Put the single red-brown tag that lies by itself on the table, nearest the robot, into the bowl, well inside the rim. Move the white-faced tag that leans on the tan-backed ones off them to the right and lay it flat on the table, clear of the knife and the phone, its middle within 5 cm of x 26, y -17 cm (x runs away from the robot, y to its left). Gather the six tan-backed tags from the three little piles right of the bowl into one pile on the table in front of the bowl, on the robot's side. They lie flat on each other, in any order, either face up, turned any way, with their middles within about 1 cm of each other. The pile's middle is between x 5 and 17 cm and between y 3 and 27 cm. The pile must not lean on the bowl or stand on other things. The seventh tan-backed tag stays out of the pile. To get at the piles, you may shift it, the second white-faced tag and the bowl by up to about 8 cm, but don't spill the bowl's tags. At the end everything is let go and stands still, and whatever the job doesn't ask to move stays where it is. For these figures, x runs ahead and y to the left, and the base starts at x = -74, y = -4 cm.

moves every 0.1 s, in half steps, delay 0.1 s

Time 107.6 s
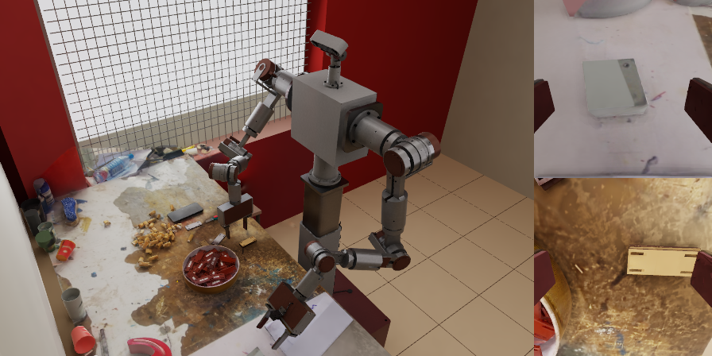C533 R468801606500600499578501562083e475753683 L500789467439569461448502585084e617763529 E500543

R500500500
hold
hold
R489502495e495496497
R458506481e483488485
R423506464e470474469
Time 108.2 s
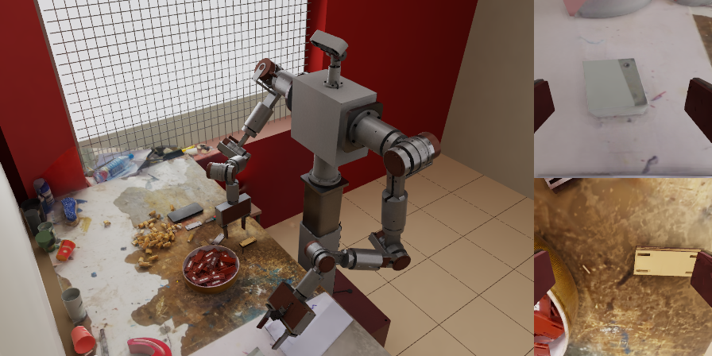C533 R465801605500600500578500563083e473751681 L500789467439569461448502585084e617763529 E500543

R395506453e458462458
R380504451e453454450
R376500456e454446448
R384498463e457446452
R400496471e461448457
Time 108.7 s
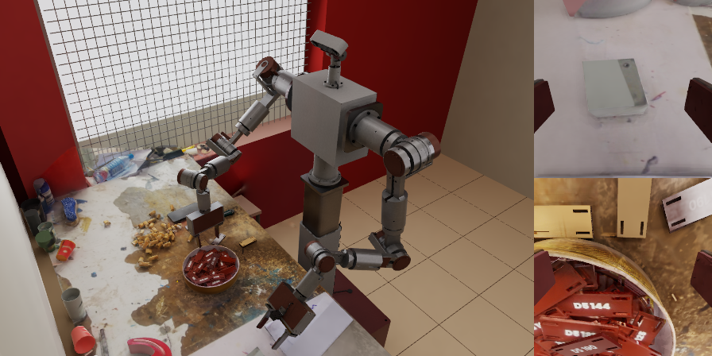C533 R436803594500600500578500563083e462741671 L500789467439569461448502585084e617763529 E500543

R426494480e472458466
R455494489e484474481
R484496495e494488491
hold
hold
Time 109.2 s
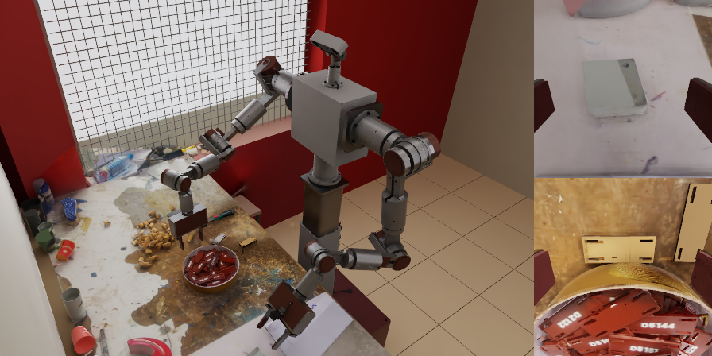C533 R422802590500600500578500563083e457733664 L500789467439569461448502585084e617763529 E500543

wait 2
R499530497e508502495
R499582497500498500500e519506488
R502590501e521508489
R503544502e510502492
R501506498
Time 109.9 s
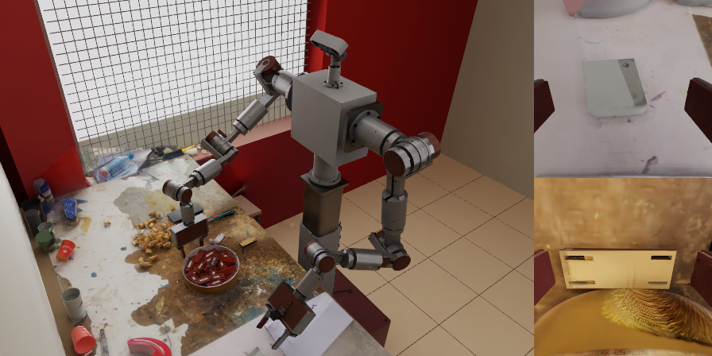C533 R422816590500600499578500563083e460735663 L500789467439569461448502585084e617763529 E500543

hold
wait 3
R500502500
R498504499
R498504499502498501500
R498504499
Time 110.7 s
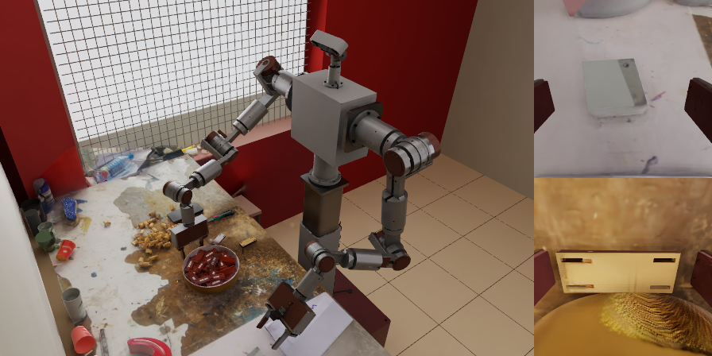C533 R422817590500600500577500563083e460734662 L500789467439569461448502585084e617763529 E500543

hold
R500504500
R500506500
R500504500
R500504500
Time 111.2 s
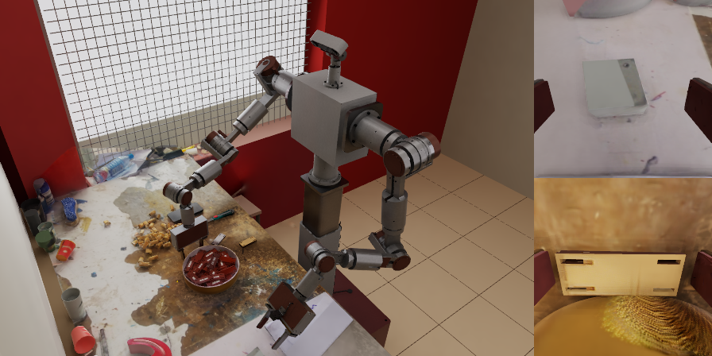C533 R422817590500600500577500564083e460734662 L500789467439569461448502585084e617763529 E500543

R500504500
R500504500
R500506500
R500506500
R500504500
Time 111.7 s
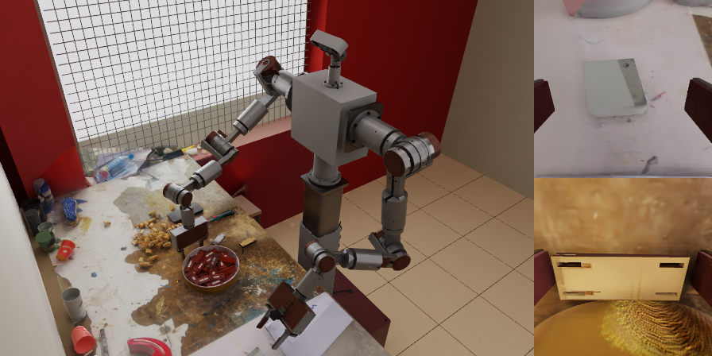C533 R422819590500600500577500564083e460734661 L500789467439569461448502585084e617763529 E500543

R501504498
R500504500
R500504500
R500500500
R500500500
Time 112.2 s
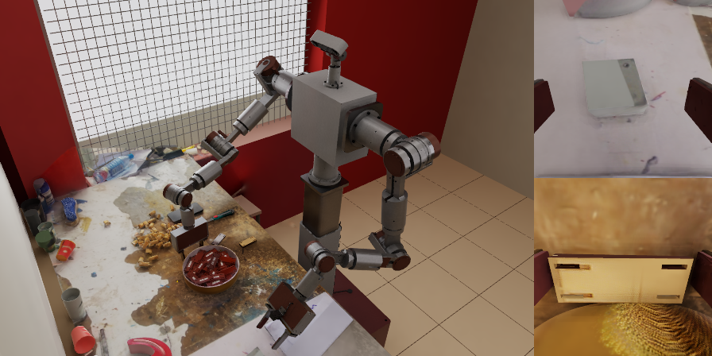C533 R422819590500600500577500564083e461734661 L500789467439569461448502585084e617763529 E500543

hold
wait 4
R500502500500500500478
R500502500500500500478
R500500500500500500487
R500500500500500500487
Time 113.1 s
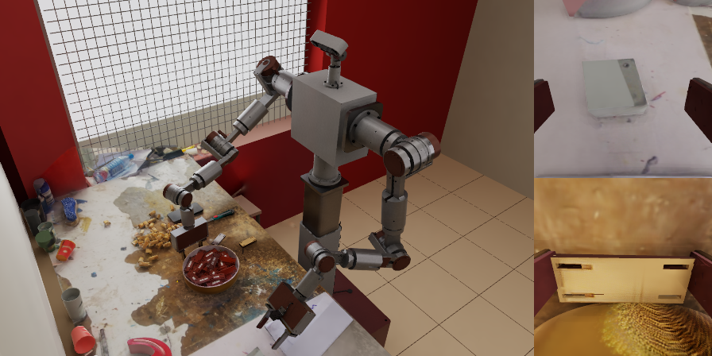C533 R422819589500600500577500564075e460734661 L500789467439569461448502585084e617763529 E500543

R500500500500500500487
R496488502
R493476507
R507452535500506500490
R521432560498512499490
R522430570498506499490
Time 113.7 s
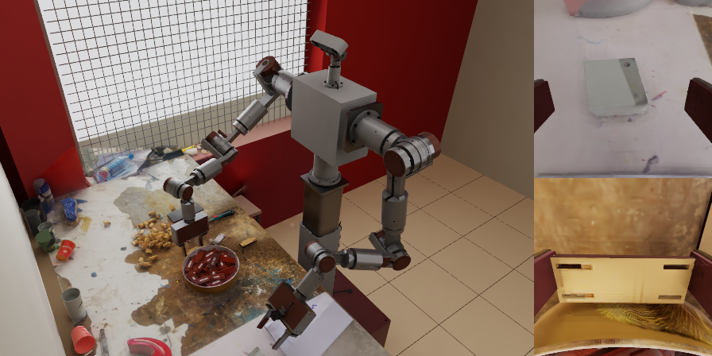C533 R423811594499600500579501562075e460737666 L501789467439569461448502585084e617763529 E500543

R522428570
R512460541
R503494511
hold
hold
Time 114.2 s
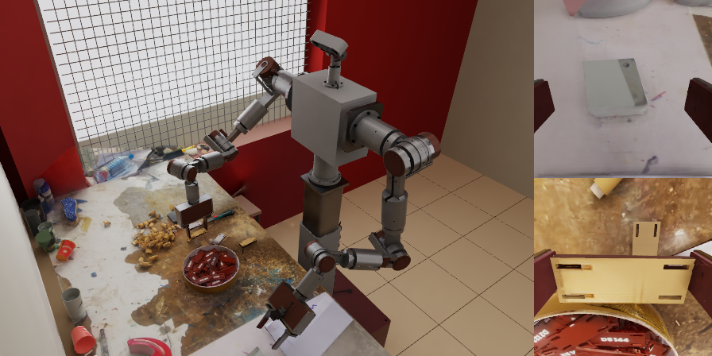C533 R427800605500600499580501560075e460743678 L500789467439569461448502585084e617763529 E500543

hold
R521510501e510508504
R574532506503502502490e537530516
R639552515e569552529
R687556522502498501490e591562543
R703548525e595556545
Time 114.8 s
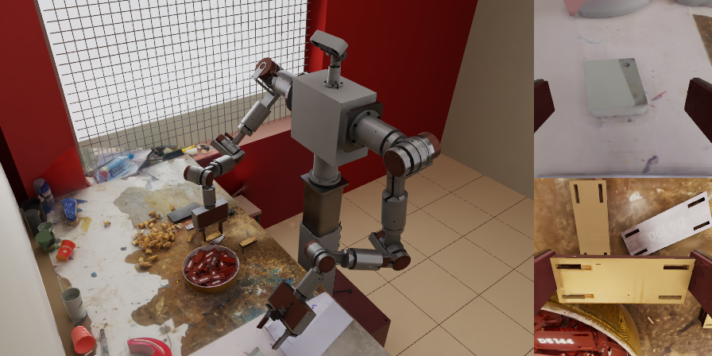C533 R448808607499600500581501559075e468750682 L500789467439569461448502585084e617763529 E500543

R683532524499496497490e583544540
R620514518498496496490e556526528
R548504511e524510515
R508500503
hold
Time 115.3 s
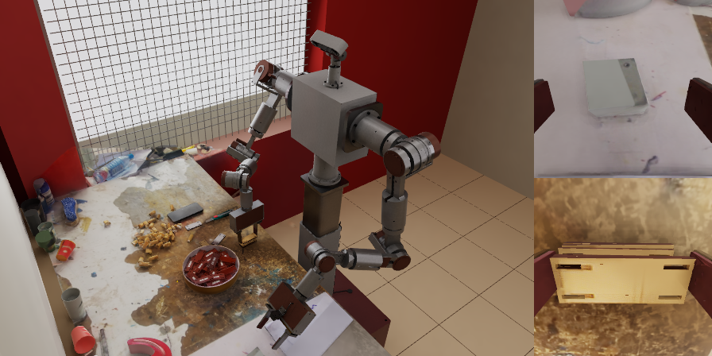C533 R480813611500600500580500561075e484758690 L500789467439569461448502585084e617763529 E500543

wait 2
R499506497
R499512497
R500512500
R500510500
R500504500500502500514
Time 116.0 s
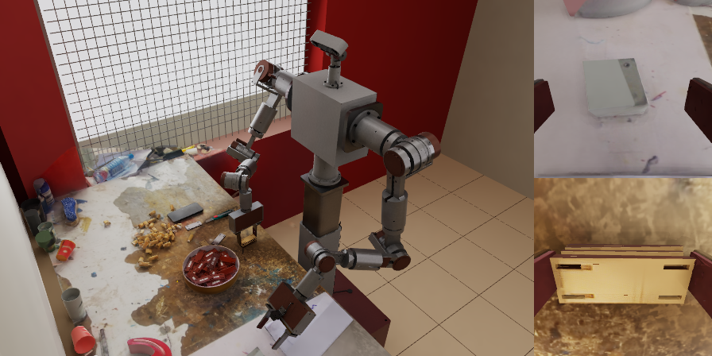C533 R480815611500600499580500560075e484758690 L500789467439569461448502585084e617763529 E500543

R500500500500502500509
hold
hold
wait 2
R500488500
R500478500
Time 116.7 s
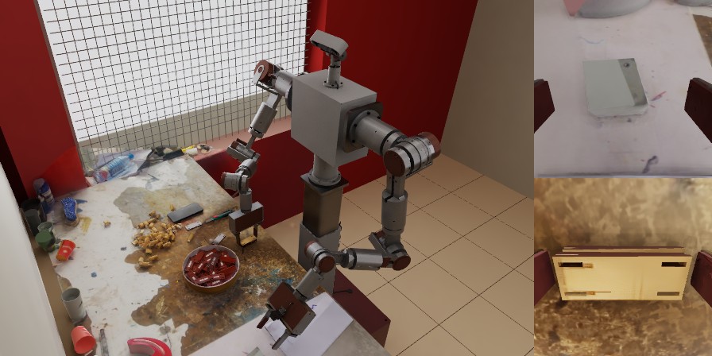C533 R480815611500600500580500560083e484758690 L500789467439569461448502585084e617763529 E500543

R492452528
R483430558
R479428567
R478426566
R478426566
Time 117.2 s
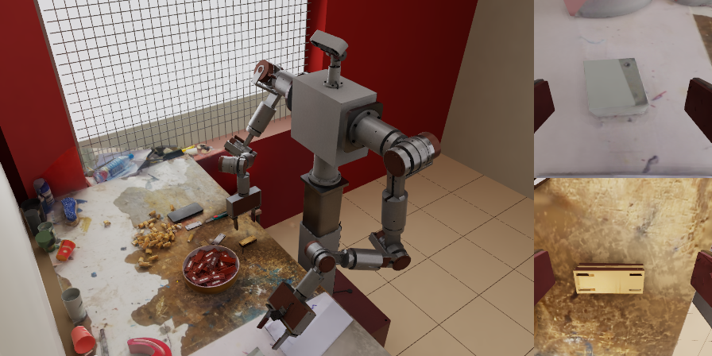C533 R477799622500600499580500560083e480758695 L501789467439569461448502585084e617763529 E500543

R479426567
R488460538
R496492507
hold
hold
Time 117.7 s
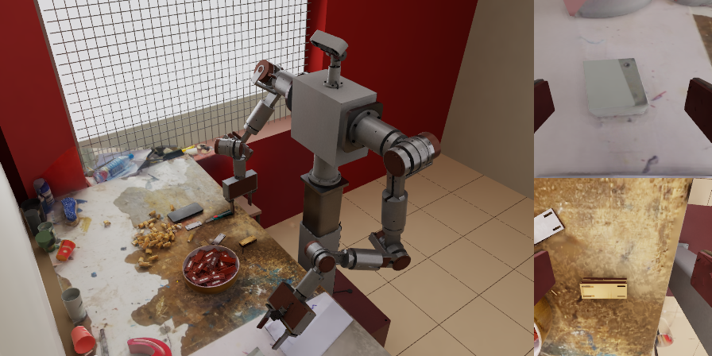C533 R473788633500600500580500560083e475757700 L500789467439569461448502585084e617763529 E500543

hold
hold
hold
hold
hold
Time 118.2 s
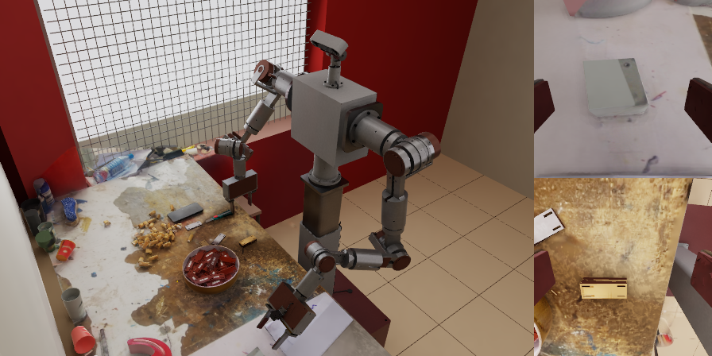C533 R473788633500600499580500560083e475757700 L500789467439569461448502585084e617763529 E500543

hold
hold
hold
hold
hold
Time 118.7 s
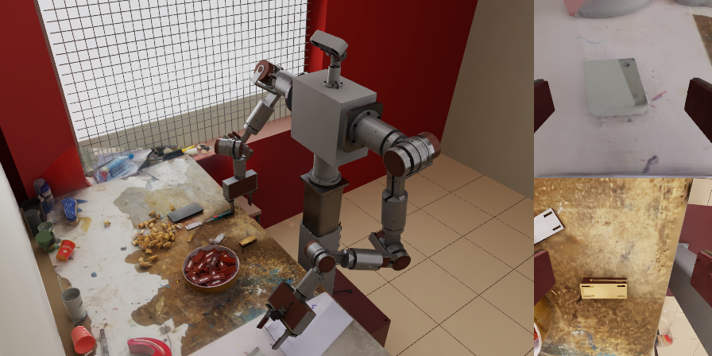C533 R473788633500600500580500560083e475757700 L500789467439569461448502585084e617763529 E500543

done
